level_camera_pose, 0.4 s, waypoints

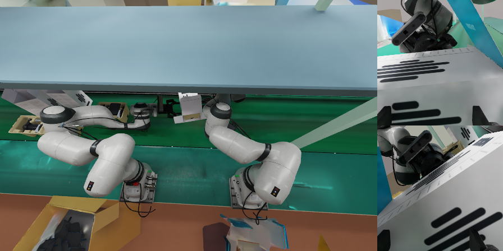R 66 854 614, -95 12 -29, -17 58 80, 89. L -81 847 585, 97 18 15, 13 10 -99, 89. Camera 923, -2 89 46, 100 2 0
R516714404405512471483558580089 L480712396597518515513510401089

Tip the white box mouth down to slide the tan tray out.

R514714403405512471483558580089 L483712397597517516515510402089
